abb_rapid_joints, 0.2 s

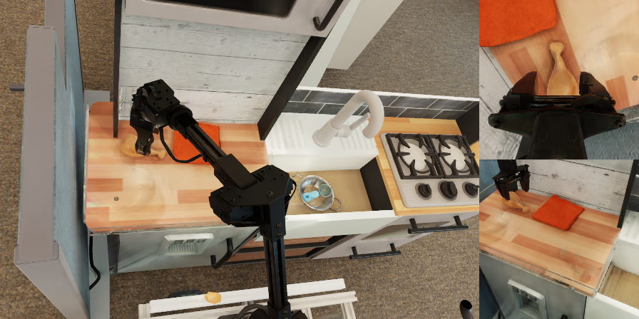R joints 27 39 -19 0 70 -43, 383 198 193, 1 0 -100, -94 34 -1, 49. Camera -12 250 876, 44 -30 -84, -10 -95 29
MoveAbsJ [27.3,39.2,-19.1,0.2,69.7,-42.6], vmax, fine, tool0;
g_MoveTo 48.5;

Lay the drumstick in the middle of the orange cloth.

MoveAbsJ [27.4,38.9,-17.3,0.3,67.5,-42.4], vmax, fine, tool0;
g_MoveTo 49.4;
